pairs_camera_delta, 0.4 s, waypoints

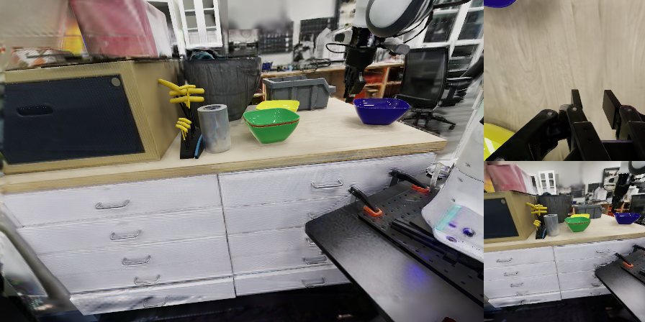R 376 -226 690, 12 69 72, -10 73 -68, 28. Camera 308, -8 -88 -47

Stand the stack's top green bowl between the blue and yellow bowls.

position x=-168 y=+28 z=-40 rotation rx=-1.9 ry=-11.1 rz=-5.3 grip=-1
